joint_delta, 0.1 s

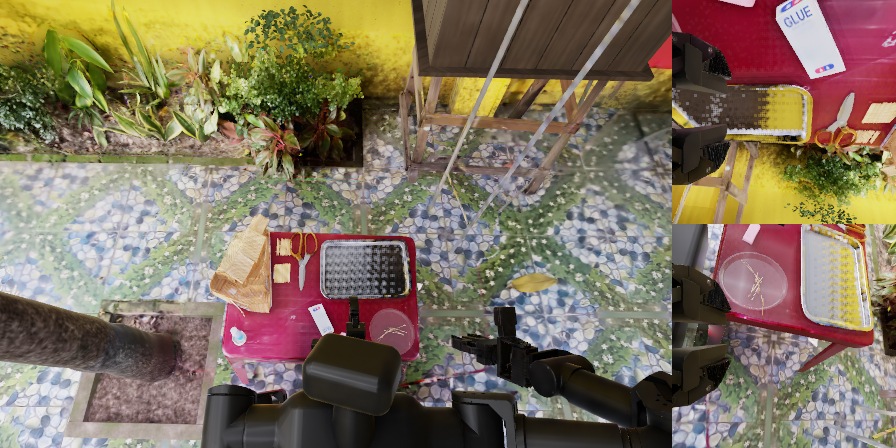R joints -17 -117 66 -139 -102 2 -4, 263 -334 158, 42 32 -85, 16 -95 -28, 22. L joints -8 6 -78 -97 82 -80 45, 371 -21 99, 83 3 -56, 56 2 83, 34. Camera -11 40 1398, 46 0 -89, 2 -100 1

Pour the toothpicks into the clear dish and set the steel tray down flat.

R504558467483406528395499 L500500500500500500500501
